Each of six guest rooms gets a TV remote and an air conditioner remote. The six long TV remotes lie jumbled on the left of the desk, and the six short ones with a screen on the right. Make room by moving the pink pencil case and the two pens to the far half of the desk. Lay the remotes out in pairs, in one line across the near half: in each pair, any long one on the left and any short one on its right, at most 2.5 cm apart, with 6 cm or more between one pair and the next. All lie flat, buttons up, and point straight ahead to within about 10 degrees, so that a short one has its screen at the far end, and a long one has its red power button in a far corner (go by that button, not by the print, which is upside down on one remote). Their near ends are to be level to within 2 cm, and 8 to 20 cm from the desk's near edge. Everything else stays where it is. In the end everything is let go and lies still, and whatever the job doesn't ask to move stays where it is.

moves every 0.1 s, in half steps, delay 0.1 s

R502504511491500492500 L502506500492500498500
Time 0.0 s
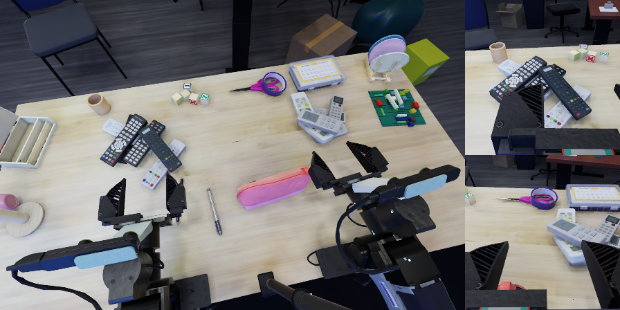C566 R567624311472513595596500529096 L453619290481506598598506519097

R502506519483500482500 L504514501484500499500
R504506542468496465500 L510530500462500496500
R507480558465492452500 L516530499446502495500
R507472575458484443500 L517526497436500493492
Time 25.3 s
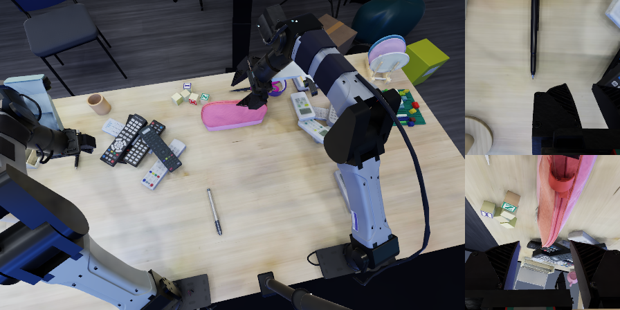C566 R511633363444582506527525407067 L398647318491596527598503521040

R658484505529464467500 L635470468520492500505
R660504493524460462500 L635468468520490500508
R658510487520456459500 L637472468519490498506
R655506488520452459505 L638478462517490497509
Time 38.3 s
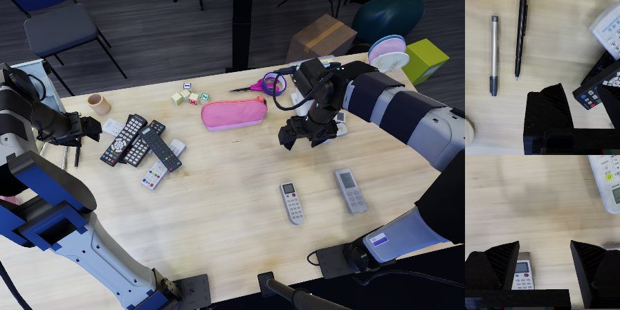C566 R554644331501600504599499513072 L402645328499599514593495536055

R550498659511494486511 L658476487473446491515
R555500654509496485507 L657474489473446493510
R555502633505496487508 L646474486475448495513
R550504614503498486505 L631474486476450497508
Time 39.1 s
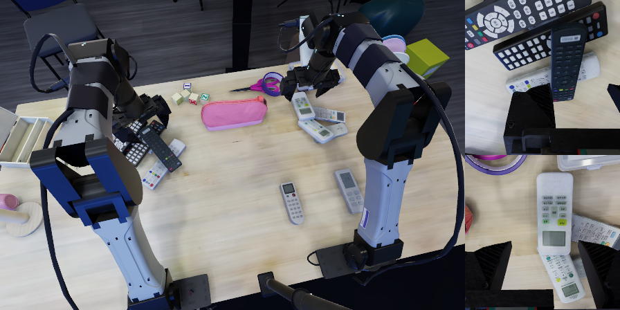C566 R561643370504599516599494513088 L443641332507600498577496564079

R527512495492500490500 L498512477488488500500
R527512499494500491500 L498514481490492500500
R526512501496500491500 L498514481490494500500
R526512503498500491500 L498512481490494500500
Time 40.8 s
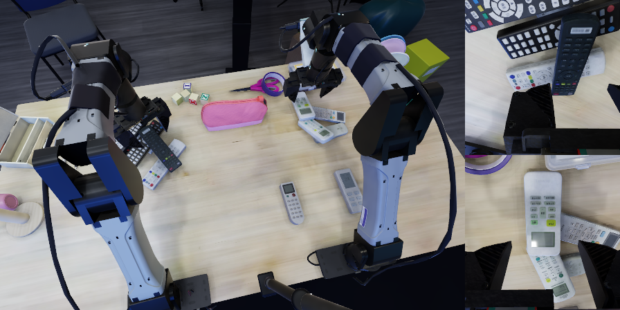C566 R565644370509599512598490514088 L443643329507599493573500568079

hold
hold
hold
R498496502
R498496502
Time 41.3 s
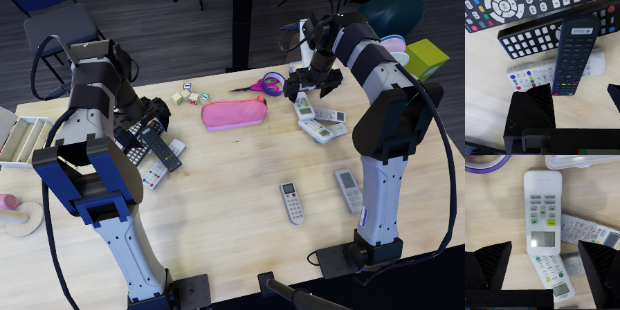C566 R565645369509599512598490514088 L443643329507599493573500568079

R498496502
R498516508498500500500 L500506500500500500500
R499534516496500499500 L500514500498500500500
R502560519490502498500 L501534496492500498500
R504584519484502497500 L501552494488500498500
R505576507484502497500 L502562492486500497500
R507554497488502498500 L502562492488500498500
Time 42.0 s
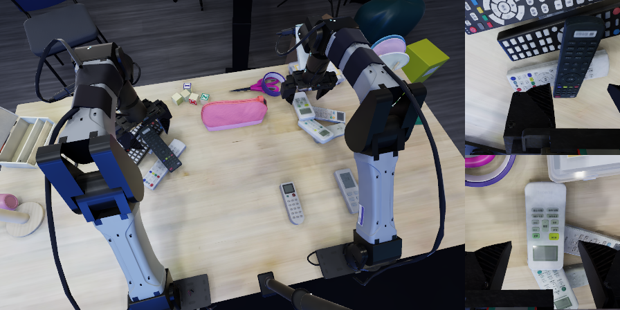C566 R564655372510599507598489514088 L443648327508599487573503568079

R507526495494502499500 L500550498492502498500
R506516499 L499542506
R508520500 L500534508500502500500
R506520501 L500532508500500500500
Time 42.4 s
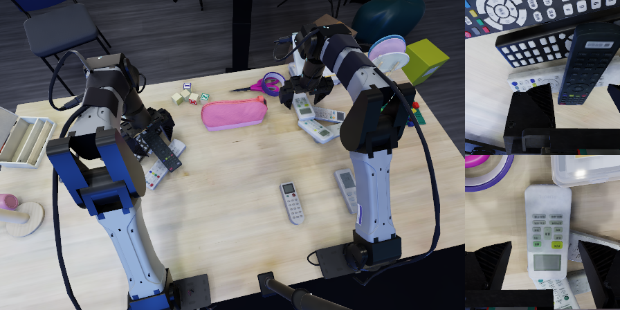C566 R564657371510599505598489515088 L443654326509598482573505568079

R507518504 L500526508
R507514507 L500522508
R504512509 L501518506
R504508511 L501514506
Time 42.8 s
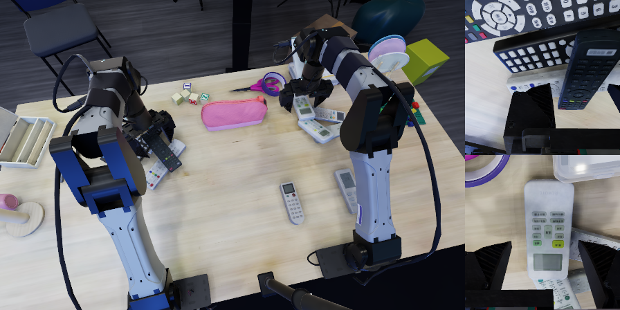C566 R564659370511599502598489515088 L443656326510598481573506568079

R504506511 L501514506
R506506511 L501510506
R504504513 L501510506
R504504511 L501510504
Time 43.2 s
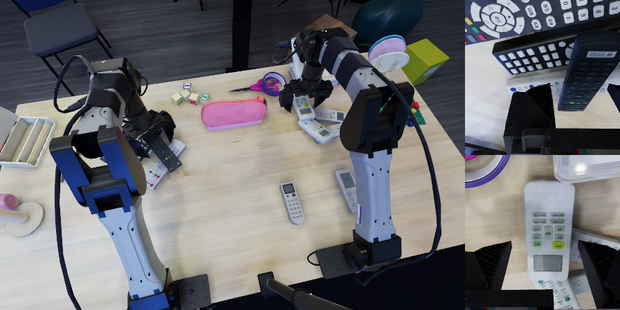C566 R564659370511599503598489515088 L443657326510598482573506568079

R504504509 L501506504
R505504505 L501502504
R504504501
R502504498
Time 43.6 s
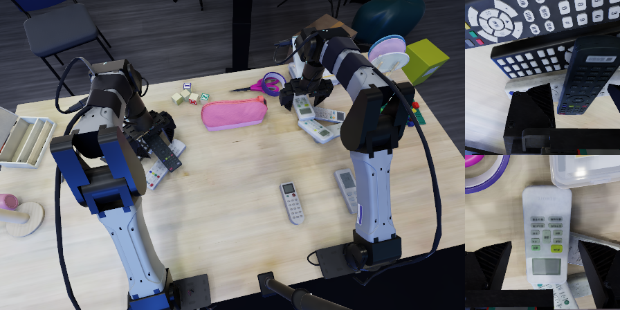C566 R565659372510599505598489514088 L443657327509598482573505568079

R500504498
hold
hold
R498502498498500500460 L500500500498500500460
R500502498498500500460 L500500500498500500460
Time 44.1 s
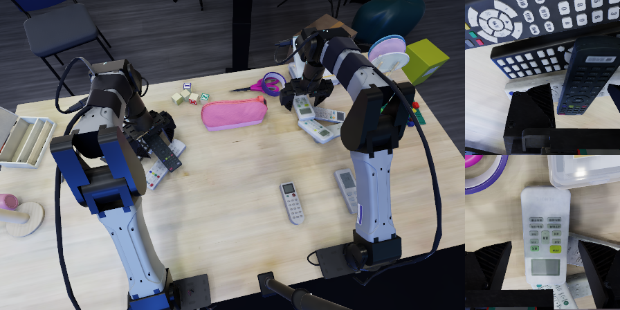C566 R565659372510599505598489514070 L443657327509598482573505568061

R500502498498500500460 L500498500498500500460
R498502500500500500460 L500496500500500500460
R498502502500500500460 L500496500500500500460
R498502502500500500460 L500496500500500500460
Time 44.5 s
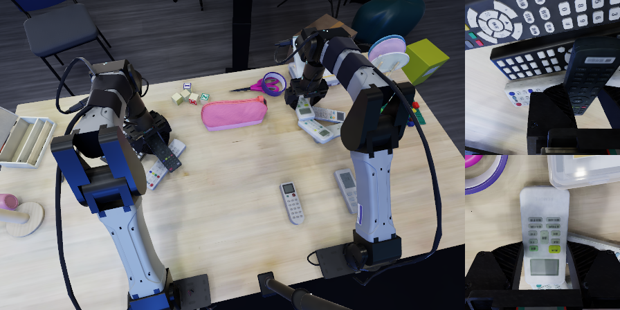C566 R565659372510599505598489514054 L443658327509598482573505568045

R500482502502500500490 L500476500504500501490
R498462502508500502490 L500454502508500502490
R498412502516498503490 L493406493519492506490
R496364499524498505490 L489360485529484508490
R480320486529484506490 L464368448530448512490
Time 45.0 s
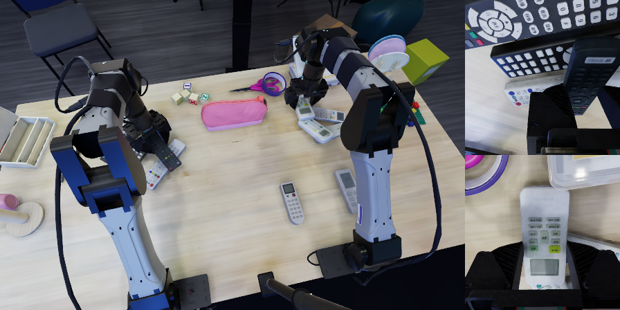C566 R565658372510599506598489514054 L443654327509598485572504569045

R467284471531470508490 L439396416530414514490
R433302436521438506490 L417448394526386511490
R404346399506412501490 L407486406527374509490
R379414374490390500490 L408500422529372508490
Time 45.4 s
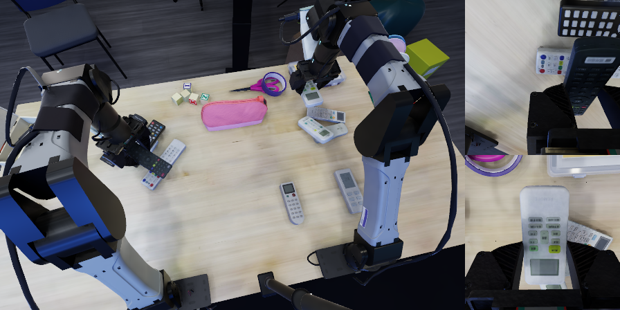C566 R560632369506598521594487530054 L433644307508600494532503595045

R371464360480380498490 L409496433533372509490
R376492357475376501490 L411488435537372507490
R383492362478376506490 L414486432540372504490
R382480366485376513490 L416488430541374500490
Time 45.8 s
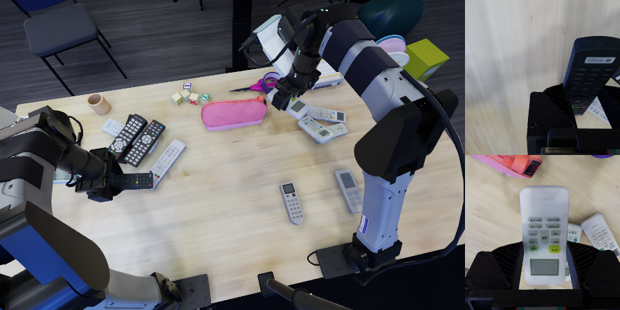C566 R540635350501600509561492579054 L419647288504600504468497595045

R380470366488376518490 L418490431540376496490
R378472365491376525490 L420492433540378492490
R376480367492376529490 L420494433541380488490
R386514379494386531490 L420494429542380486490
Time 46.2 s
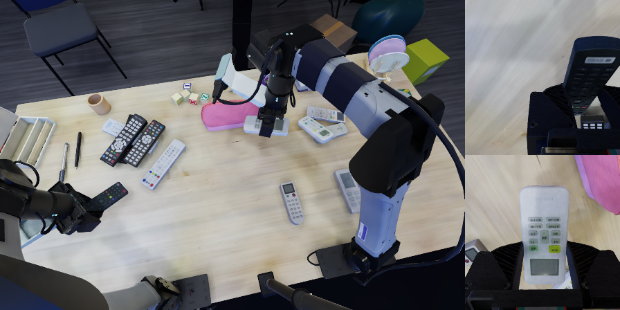C566 R523638330496600497506503600054 L406650270502599516416493553045

R391540394497396536490 L420492429542382484490
R415574426499422535490 L427516438540394484490
R432592454504444533490 L435542448538404483490
R447570481508466530490 L461564480531438488490
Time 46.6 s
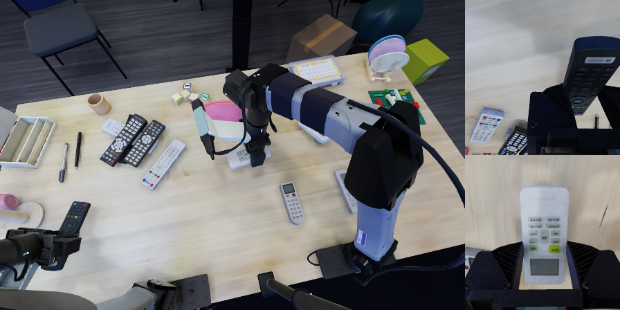C566 R514654315493599486464510593054 L394654254497596528400498495045

R453546499509480528490 L480568506524468495490
R454518505507488526490 L487540524519488506490
R462508498504490521490 L484518529518496512490
R471502490499492516490 L485502525516498511490
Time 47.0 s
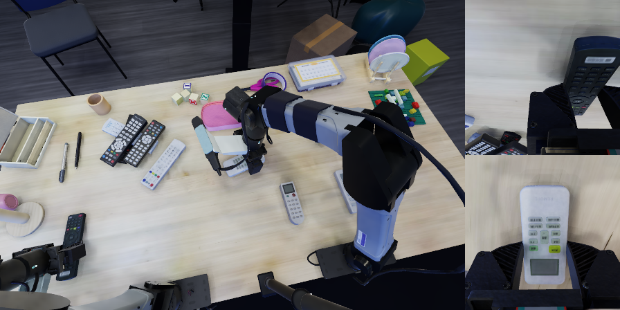C566 R511661317487599492458502591054 L393664251497595531402503481045

R477500481496492511490 L491500523513498509490
R482498480496494511490 L498498520513498505490
R484498478494494509490 L500496518511500504490
R484496476494494509490 L503496517512500502490
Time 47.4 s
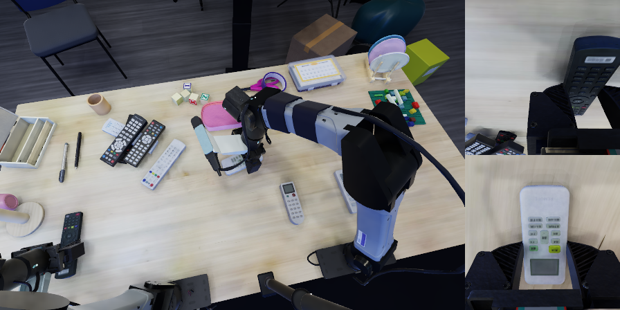C566 R510662317485599493458500591054 L392665252495594532402501480045

R486496477492494509490 L505496517512500502490
R490496480495496507490 L503496515510500502490
R493494484495496505490 L502494511507500504490
R494492489 L499492506
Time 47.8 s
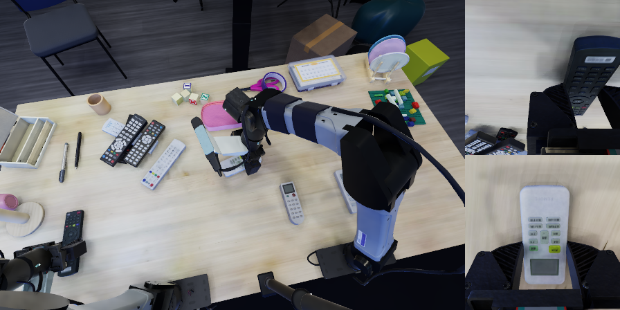C566 R509662316483598490457502590054 L392665254495593536402502480045

R497492493 L499492504
R499492496 L500492502
R500492498 L500492500
R502492498 L500492500
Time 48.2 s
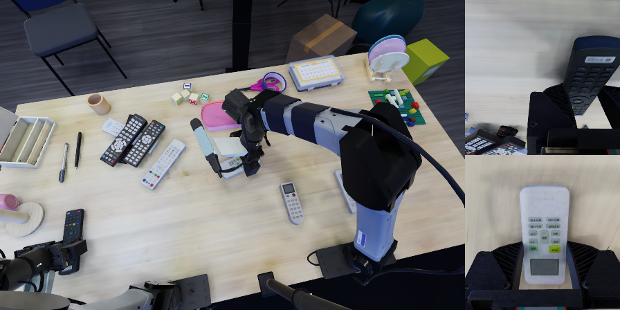C566 R508662315482598489456502590054 L392665254494593537402502480045

R502492498 L498492500
R502492500 L498494500
R502492500
R502492500
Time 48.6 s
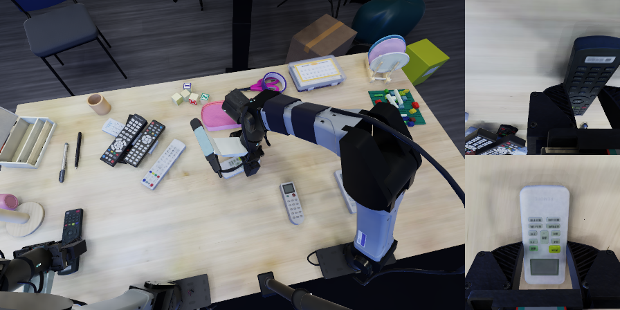C566 R508662315482598489456502590054 L392665254493593537402501480045

R502494500
R502494500
R500494502
R500494502
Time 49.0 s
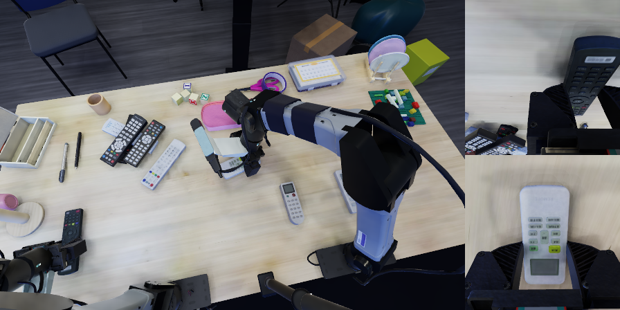C566 R509662314483598489456503590054 L392665254493593537402501480045

R500494502
R499494504
R498494502
R498496502
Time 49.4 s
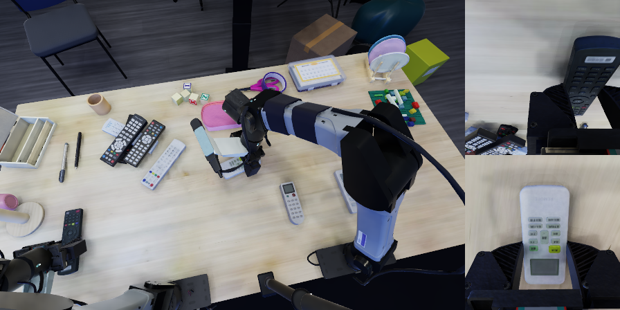C566 R509662314482598489456502590054 L392665254493592537402501480045

hold
hold
hold
R500500502502500500514 L500500500498500500514
R500500502502500500507 L500500500498500500508
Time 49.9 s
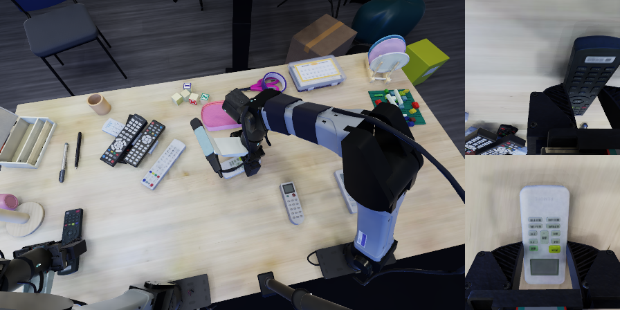C566 R509662314482598489456502590054 L392665254493592537402501480045

R500500502502500500506 L500500500498500500507
hold
R500504500
R500506500
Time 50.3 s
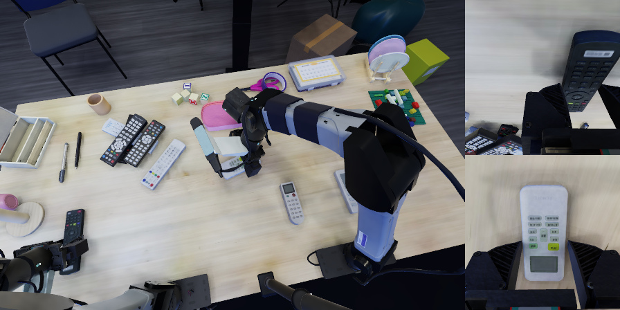C566 R508661315482598489456502590061 L393665254494593537402501480053

R500506500
R500492502 L498486498
R500480502 L496470497
R500448502504500503500 L496434497
R500416502505500505500 L496406499
R503388505505506505500 L527406509496526507500
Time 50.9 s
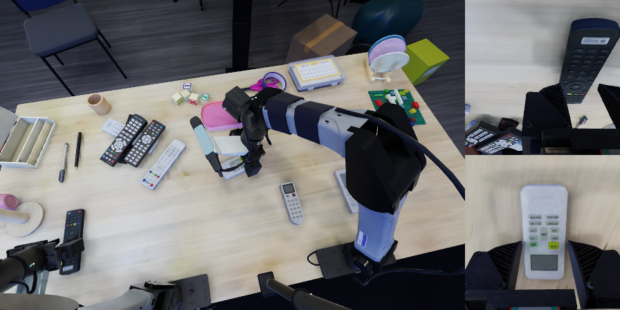C566 R508657315481598490456500590061 L391656255492592538402499480053

R509376506505512505500 L561420520491550515500
R536400513495542497500 L602462533484582519500
R563426521485572491500 L615492537480600527500
R585466533476596485500 L620518534478612530506
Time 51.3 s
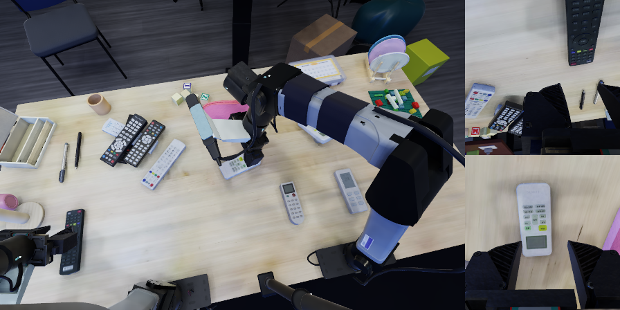C566 R509638317476597496467495594061 L400643263491592539402486512053

R596492542473610482500 L618530530475616532506
R593504545475616483500 L608526530477618534507
R591508547479618484500 L600522532480618539500
R590512549481620482504 L598522532480618539505
